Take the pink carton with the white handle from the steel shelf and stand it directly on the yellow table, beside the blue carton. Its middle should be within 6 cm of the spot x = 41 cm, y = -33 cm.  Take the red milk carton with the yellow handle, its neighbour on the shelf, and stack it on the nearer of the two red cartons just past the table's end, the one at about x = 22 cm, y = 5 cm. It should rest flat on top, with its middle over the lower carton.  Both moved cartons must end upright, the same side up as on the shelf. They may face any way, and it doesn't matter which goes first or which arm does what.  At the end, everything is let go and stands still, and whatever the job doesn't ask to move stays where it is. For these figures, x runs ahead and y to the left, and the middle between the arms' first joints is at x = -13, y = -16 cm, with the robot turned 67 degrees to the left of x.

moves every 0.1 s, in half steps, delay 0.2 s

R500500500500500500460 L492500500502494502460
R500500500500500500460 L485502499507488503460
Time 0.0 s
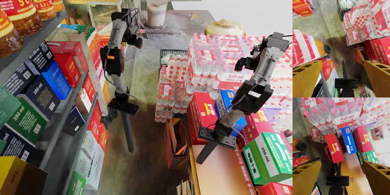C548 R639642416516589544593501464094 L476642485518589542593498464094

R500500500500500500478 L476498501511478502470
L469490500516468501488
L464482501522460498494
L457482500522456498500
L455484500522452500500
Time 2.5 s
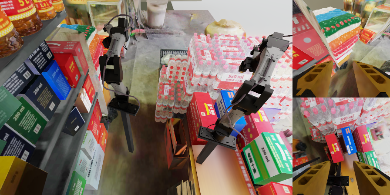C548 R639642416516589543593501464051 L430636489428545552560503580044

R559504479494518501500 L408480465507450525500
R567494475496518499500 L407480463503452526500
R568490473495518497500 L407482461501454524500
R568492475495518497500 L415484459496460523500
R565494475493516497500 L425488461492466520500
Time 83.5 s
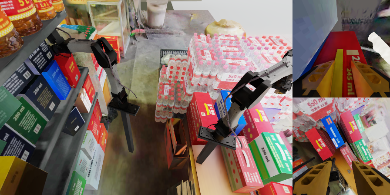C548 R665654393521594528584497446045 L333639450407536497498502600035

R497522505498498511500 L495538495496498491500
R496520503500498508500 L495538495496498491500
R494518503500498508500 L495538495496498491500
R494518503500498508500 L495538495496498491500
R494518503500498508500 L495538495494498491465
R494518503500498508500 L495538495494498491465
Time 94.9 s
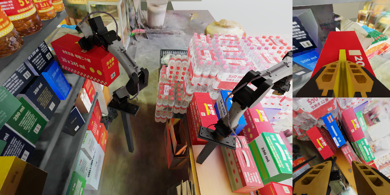C548 R665657394517595527585500447045 L409616450419539544549503587010

L538414548520536506491
L545418556519542504491
L525432556515534501491
L530444570514540499491
L530452582512546498491
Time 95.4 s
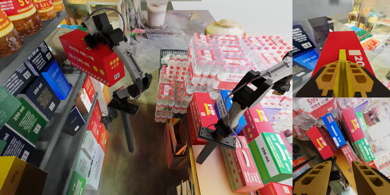C548 R665657394517595527585500447045 L421608446427537558563502578010

L534456595511550496491
L538458601511554494491
L539462607511554492491
L537464611511552492491
L539466611509550492491
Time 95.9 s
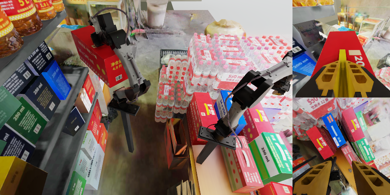C548 R665657394517595527585500447045 L432607450442536573579502561010

L541468610506548491491
L545472609506546491491
L549472609504544489491
L556478611502544489491
L563480614500544488491
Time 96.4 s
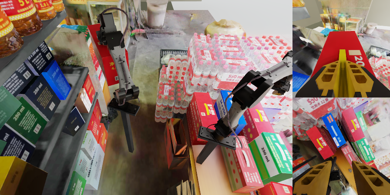C548 R665657394517595527585500447045 L444607457466536587594503535010

L566492624495540487491
L568504632491536485491
L564510632489530486491
L571516627490528488491
L584524622488526490491
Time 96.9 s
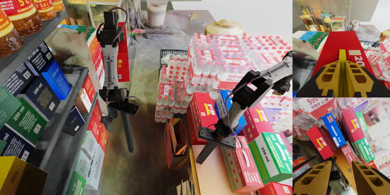C548 R665657394517595527585500447045 L456607464491539592600503509010

L592532617486526492491
L603538613486524492491
L610542609484522493491
L617542602487520494491
L591536593487510494491
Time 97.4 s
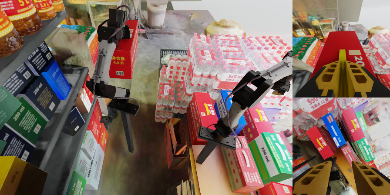C548 R665657394517595527585500447045 L470608470509538592599504488010

L593538582489508496491
L600540575492506500491
L609544571492506502492
L619554567492506502491
L623562560492504500491
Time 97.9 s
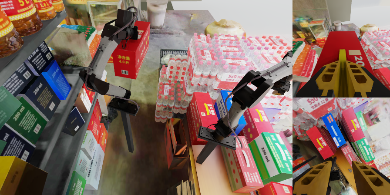C548 R665657394517595527585500447045 L483610473521538590597506475010

L616564553490500502491
L612570544491496504491
L609570538495492505491
L599564536499488504491
L595562531501486504491
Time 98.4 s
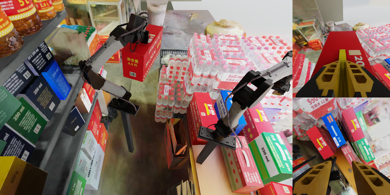C548 R665657394517595527585500447045 L501618473532539586593506463009

L594562525503486504492
L586560522503484504492
L587562516505484505491
L588566512507484505491
L581562511507482505492
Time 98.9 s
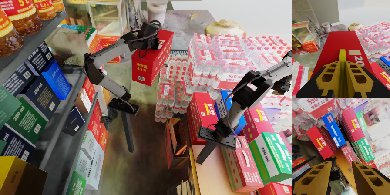C548 R665657394517595527585500447045 L516625471538537585590505458009

L578566505507482503491
L575570500509482502491
L567566499511480502491
L562570496511478504491
L557574491511478504491
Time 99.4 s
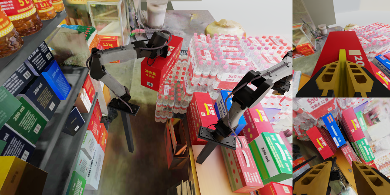C548 R665657394517595527585500447045 L531634466544533584588505452009

L549570491511476504491
L544574487511476504491
L542578484513476504491
L534574487513474504491
L528578487513472506491
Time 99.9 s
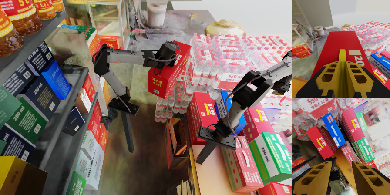C548 R665657394517595527585500447045 L543646459548530583585506448010

L523582483513470506491
L514576489513468506491
L526556487514466499492
L540534484515464491492
L533514492516462489491
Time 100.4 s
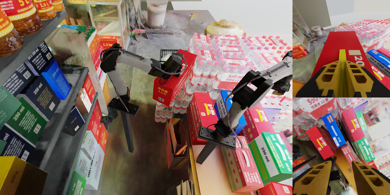C548 R665657394517595527585500447045 L552658451550531581584507446009

L539506489518464486491
L546494487520462486492
L540476494523460481492
L544470494524460477491
L545472491526460479492
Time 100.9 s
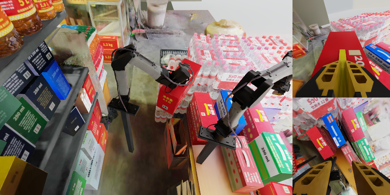C548 R665657394517595527585500447045 L563670444550534580583509444009

L531474500527458483492
L531482500526456485492
L534488496526456487492
L521484504526456487492
L523484502525456483492
